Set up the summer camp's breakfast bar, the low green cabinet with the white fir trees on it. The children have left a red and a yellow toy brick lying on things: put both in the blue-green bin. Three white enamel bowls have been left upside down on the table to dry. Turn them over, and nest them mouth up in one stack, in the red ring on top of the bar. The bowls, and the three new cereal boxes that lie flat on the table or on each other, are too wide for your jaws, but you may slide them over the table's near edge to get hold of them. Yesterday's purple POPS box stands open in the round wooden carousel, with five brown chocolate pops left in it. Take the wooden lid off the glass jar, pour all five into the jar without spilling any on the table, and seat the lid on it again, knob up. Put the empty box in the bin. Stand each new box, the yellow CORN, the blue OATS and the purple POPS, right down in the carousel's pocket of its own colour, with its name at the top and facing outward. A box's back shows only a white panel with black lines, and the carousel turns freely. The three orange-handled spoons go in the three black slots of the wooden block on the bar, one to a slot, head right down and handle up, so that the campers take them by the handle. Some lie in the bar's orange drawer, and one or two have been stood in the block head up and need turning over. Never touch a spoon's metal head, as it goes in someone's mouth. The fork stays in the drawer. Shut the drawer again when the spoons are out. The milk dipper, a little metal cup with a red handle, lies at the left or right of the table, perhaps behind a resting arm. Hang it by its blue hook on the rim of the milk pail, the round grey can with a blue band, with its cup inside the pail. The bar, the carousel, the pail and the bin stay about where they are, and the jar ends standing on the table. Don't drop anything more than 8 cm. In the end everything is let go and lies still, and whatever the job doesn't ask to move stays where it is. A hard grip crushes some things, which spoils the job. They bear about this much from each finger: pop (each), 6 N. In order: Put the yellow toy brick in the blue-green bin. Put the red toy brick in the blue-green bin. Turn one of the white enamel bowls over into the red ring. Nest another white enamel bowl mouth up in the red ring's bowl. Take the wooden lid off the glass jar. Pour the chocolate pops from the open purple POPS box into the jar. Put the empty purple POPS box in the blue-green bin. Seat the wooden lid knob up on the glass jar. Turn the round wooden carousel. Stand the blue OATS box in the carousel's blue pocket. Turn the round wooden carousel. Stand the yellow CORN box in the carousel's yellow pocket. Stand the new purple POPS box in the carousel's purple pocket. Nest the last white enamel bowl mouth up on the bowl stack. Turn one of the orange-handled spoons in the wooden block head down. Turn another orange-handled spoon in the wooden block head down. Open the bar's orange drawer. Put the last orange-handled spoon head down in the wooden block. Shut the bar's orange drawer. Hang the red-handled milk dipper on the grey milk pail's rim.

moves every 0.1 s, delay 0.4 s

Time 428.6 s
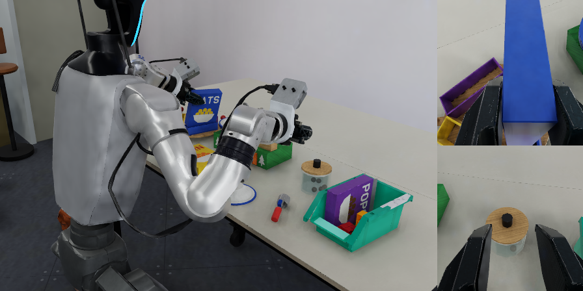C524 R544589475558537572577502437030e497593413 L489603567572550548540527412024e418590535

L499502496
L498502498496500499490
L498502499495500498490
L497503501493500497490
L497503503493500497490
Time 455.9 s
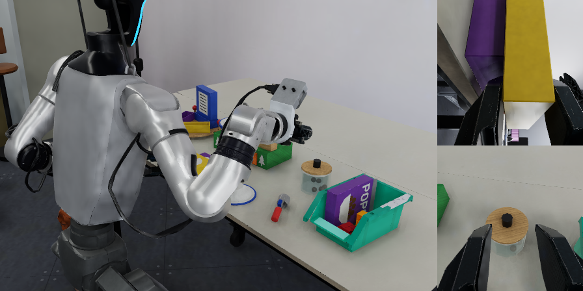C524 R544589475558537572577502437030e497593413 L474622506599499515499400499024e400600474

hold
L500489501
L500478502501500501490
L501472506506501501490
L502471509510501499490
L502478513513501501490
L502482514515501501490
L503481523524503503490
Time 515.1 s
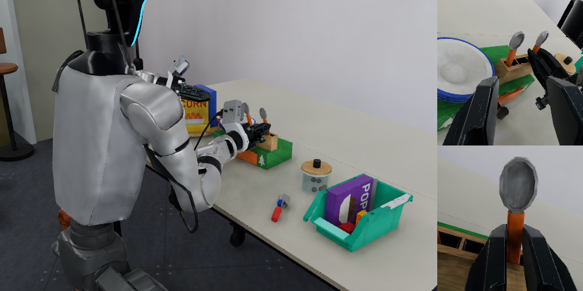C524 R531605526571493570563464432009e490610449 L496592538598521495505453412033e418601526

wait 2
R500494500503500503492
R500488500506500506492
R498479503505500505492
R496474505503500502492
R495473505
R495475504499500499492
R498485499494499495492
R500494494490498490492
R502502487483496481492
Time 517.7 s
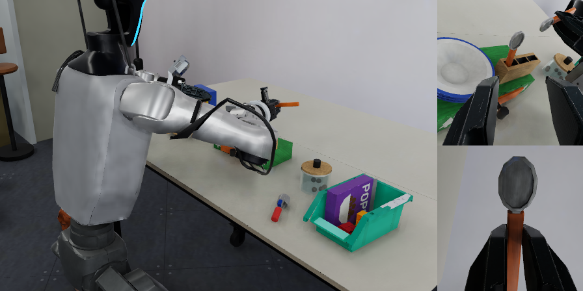C524 R538591525557509582472409529009e518579447 L496592538598521495505453412033e418601526

R493501492474506460492
R491500491475506461492
R492501491479505466492
R494500492484505472492
R499505494491504481492
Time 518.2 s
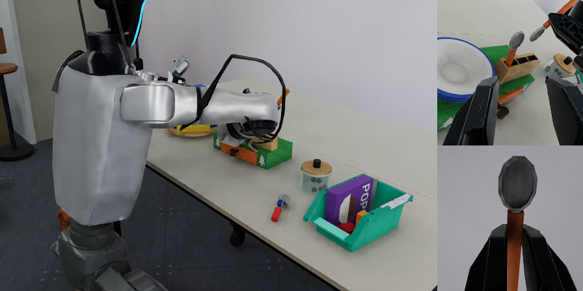C524 R535593525569506572434464566009e518570458 L496592538598521495505453412033e418601526

R500509497495502488492
R504506498499502493492
R505501499500502496492
R505496500502501497492
R505496500502501498492
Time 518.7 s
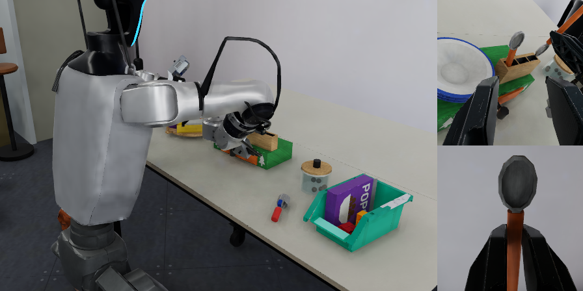C524 R531597523572499569431498572009e517569463 L496592538598521495505453412033e418601526

R505496500
R505496500
R504497500
R502497500
R501498500
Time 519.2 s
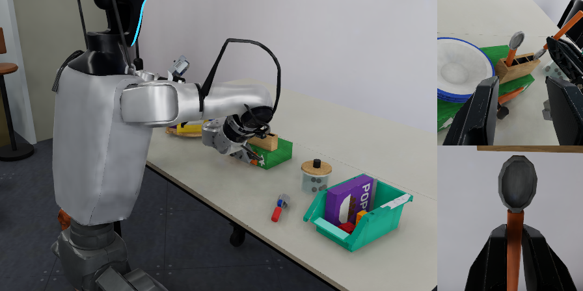C524 R531598522572498569431500572009e517570463 L496592538598521495505453412033e418601526

hold
hold
hold
hold
R501503500499501499492
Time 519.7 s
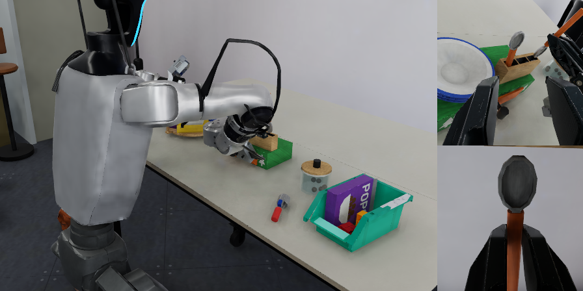C524 R532597522573496568431500573009e517571463 L496592538598521495505453412032e418601526

R501506501
R500509501
R500509501498500501492
R500508502496500503492
R501508502495500505492
R502510501494501506492
R502510502494500507492e499492504
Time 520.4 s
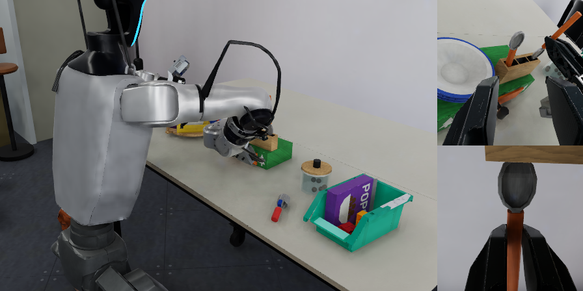C524 R533599522573496568432501574009e516572464 L496592538598521495505453412032e418601526

R502511501498500508492e499497503
R503512499502500509492
R503512497506500510492
R503510497508500510492
R502506498506500507492
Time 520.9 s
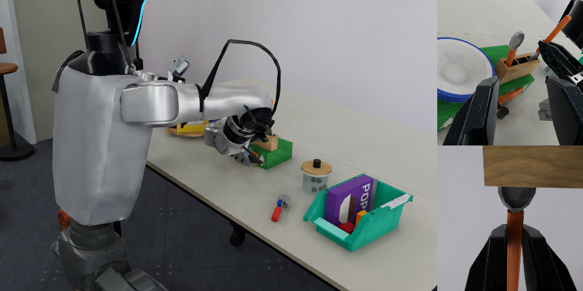C524 R533602523573507568432500573009e516572464 L496592538598521495505453412032e418601526

R501503500503500504492
hold
hold
hold
hold
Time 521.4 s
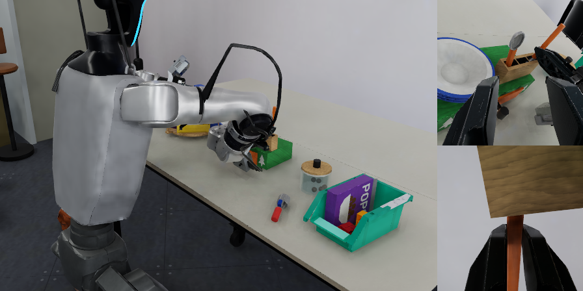C524 R534606522572509569432486572009e516574463 L496592538598521495505453412032e418601526

hold
hold
hold
R499501500500500500514
R499500500500500500511
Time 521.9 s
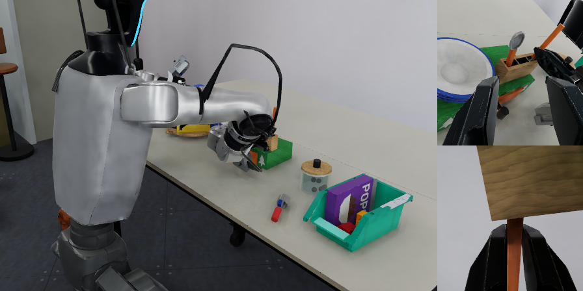C524 R534606522572510569433486573009e516574463 L496592538598521495505453412032e418601526

R500500500500500500508
hold
hold
hold
R492499492
R484498484
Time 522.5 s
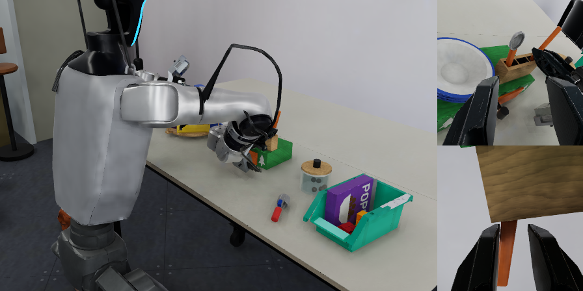C524 R534607522572510569433486573020e516574462 L496592538598521495505453412032e418601526

R480497486503498503500
R484496491506497506500
R489495499513496515500
R492495503518495523500
R494493507523494530500
R494493507525494532500
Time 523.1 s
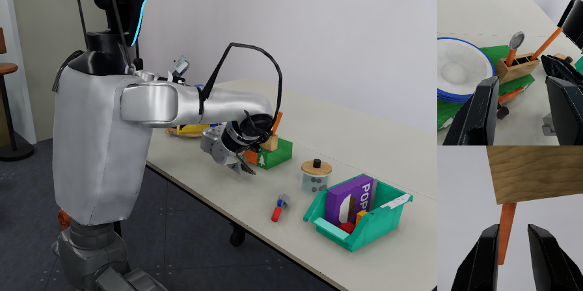C524 R530605518572510569433482572020e517574461 L496592538598521495505453412032e418601526

R494493507525494532500
R494492507525495531500e499520474
R496490507526495532500e496525470
R492486511530494533500
R491484513533495535500
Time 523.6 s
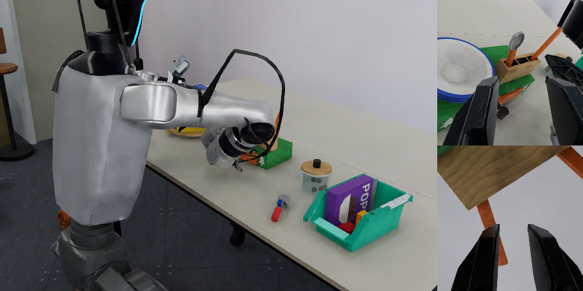C524 R526604520560514579445436554020e517578455 L496592538598521495505453412032e418601526

R490484513535496536500
R490487512535498537500
R491488511535500536500
R491490510536503536500
R493495508534505535500
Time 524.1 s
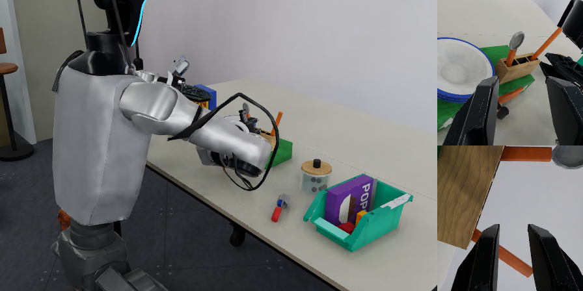C524 R523604523550510586487403518020e513590445 L496592538598521495505453412032e418601526

R491497508534507535500
R491501506533508535500
R489503506532509535500
R488505505530510534500
R490505504524508527500
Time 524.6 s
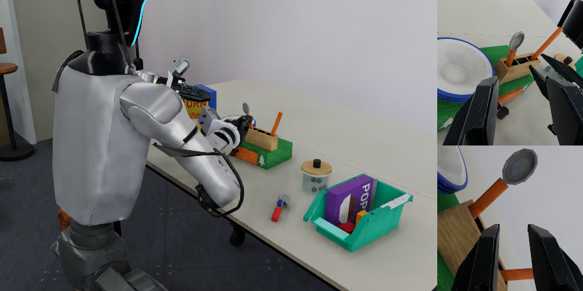C524 R519603527554495584540414469020e499605445 L496592538598521495505453412032e418601526

R490504503519506521500
R493501501511503512500
R493499501506500506500
R494497501503499502500
R493497502502498501500
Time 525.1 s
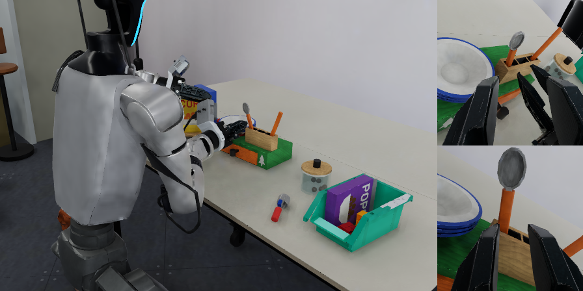C524 R516606529570493571563459434020e484612450 L496592538598521495505453412032e418601526

R493497502
R493497502502498501500
R493497501
R495498501
R497498501
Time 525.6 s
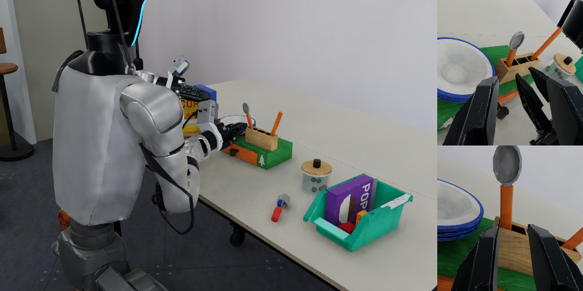C524 R516606529571493570563462432020e482612451 L496592538598521495505453412032e418601526

hold
hold
hold
R507499507
R514498514
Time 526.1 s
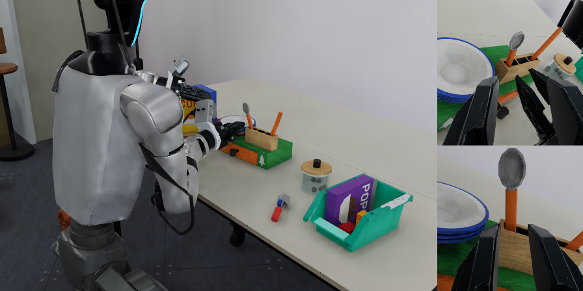C524 R514606529570493571564464433020e483612452 L496592538598521495505453412032e418601526

R520499519499501501500
R522501518498502501500
R516502511498502501500
R509503504
R505502500
R503500500
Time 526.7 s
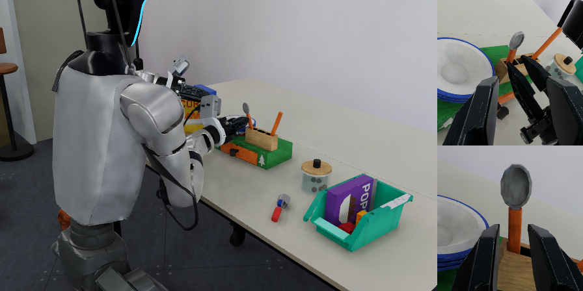C524 R519604535570492571564464432020e484611456 L496592538598521495505453412032e418601526

R503500500
R503500500
R502499500
hold
hold
hold
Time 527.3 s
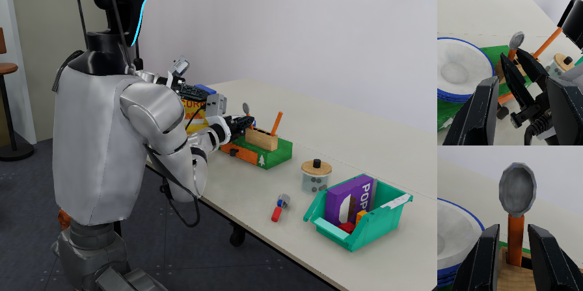C524 R521605536571493570564463432020e485610458 L496592538598521495505453412032e418601526

R500500500500500500481
R500500500500500500481
R500500500500500500492
R500500500500500500492
R500500500500500500492
hold
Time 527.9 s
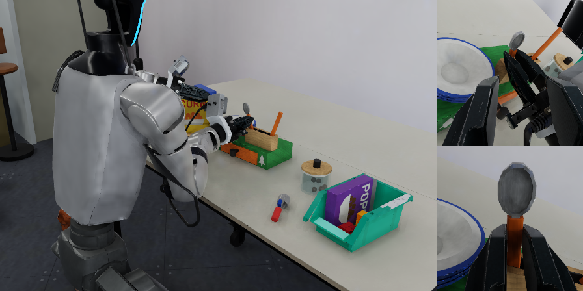C524 R521604536571493570564463432009e485610458 L496592538598521495505453412032e418601526

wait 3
R502498499504500504492
R503496497509500508492
R504495496513500512492
R504495495514500513492
R503492496512500512492
R503490496511500510492
R501482499507500506492
R499476500504500503492
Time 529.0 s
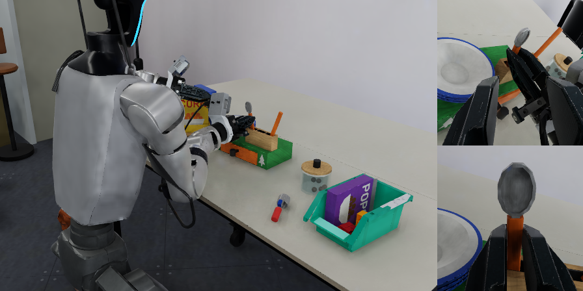C524 R523603535572494569567482428009e484610458 L496592538598521495505453412032e418601526

R498473502501499500492
R498473501500499499492
R499483500496497493492
R500492498493495489492
R500498497487492478492
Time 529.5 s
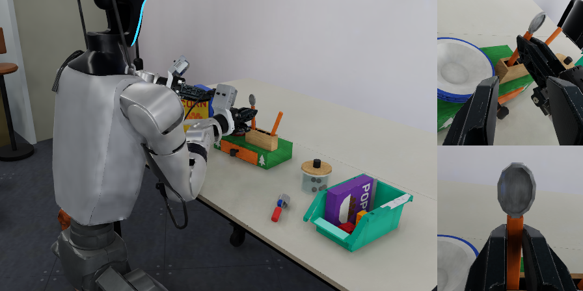C524 R523596535572493569568492427009e484610458 L496592538598521495505453412032e418601526

R499498497483489470492
R499499497479488464492
R499499498478488463492
R498497499477489462492
R499497500477491461492
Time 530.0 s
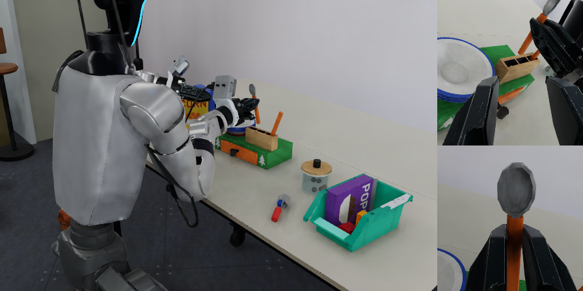C524 R524591533564487576569466436009e492608455 L496592538598521495505453412032e418601526

R502498500476494460492
R502498501475496461492
R504497502475500461492
R505496503476503460492
R508496502476506459492
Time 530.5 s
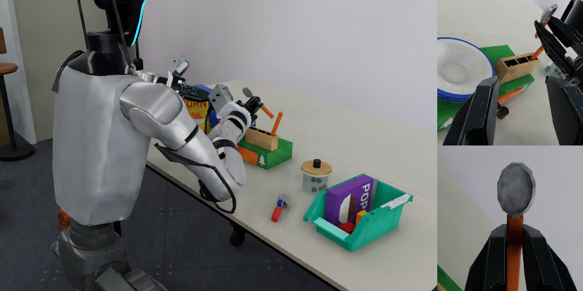C524 R524591533541486590541415468009e506599447 L496592538598521495505453412032e418601526

R508497502475507459492
R507498500476509459492e509480512
R507500499476511459492e506482514
R506500498477513459492
R505498498477514459492
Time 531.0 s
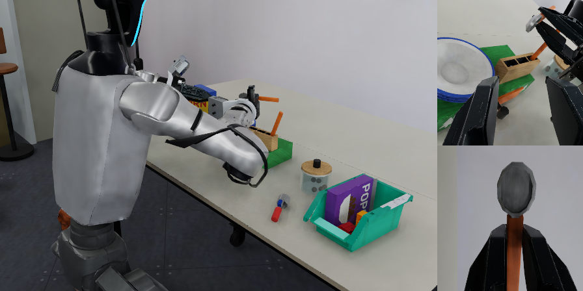C524 R524590535536500593483402506009e515588449 L496592538598521495505453412032e418601526

R504501496478515459492
R504501494478516459492
R503502494479517460492
R503503493479518460492
R502502495483515467492
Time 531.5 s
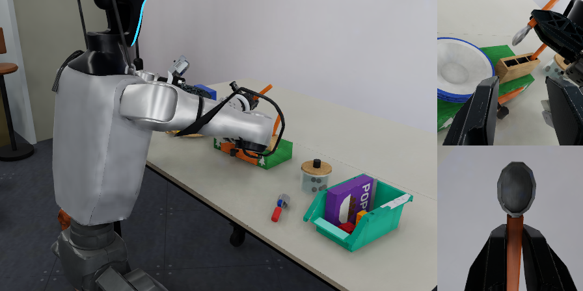C524 R523592535553508584434442548009e516578459 L496592538598521495505453412032e418601526

R505501494487513472492
R506505496493509482492
R506508498497507488492
R507505499500505493492e495502507
R507500500501503496492e498498505
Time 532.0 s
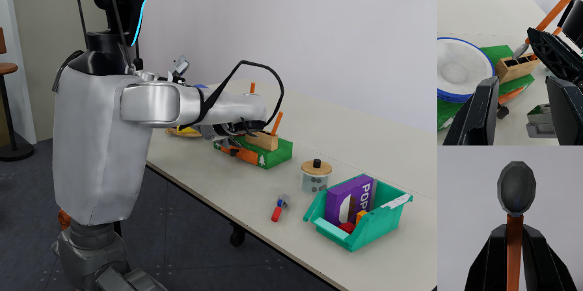C524 R521595533569502573428491569009e514575467 L496592538598521495505453412032e418601526

R507495500502502498492
R508495499502503499492
R507494500502502499492
R507493500502503499492
R505494500
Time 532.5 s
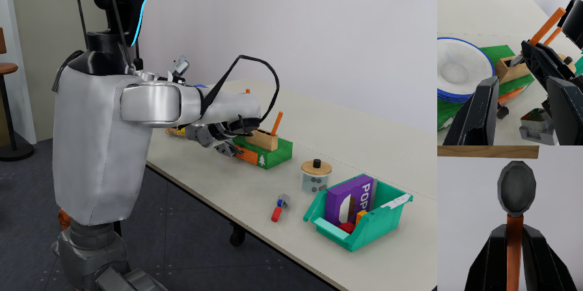C524 R521599533571498570430501571009e512576471 L496592538598521495505453412032e418601526

R503496501
R501498501
hold
hold
hold
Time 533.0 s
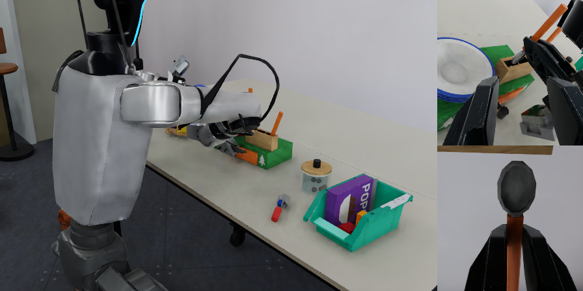C524 R523597533573497568432501573009e512576471 L496592538598521495505453412032e418601526

R500503501501500498492
R500506501502500497492
R500509500501500498492
R501510499499500500492
R501509500497500503492e498496505
R501510500496500504492e498492506
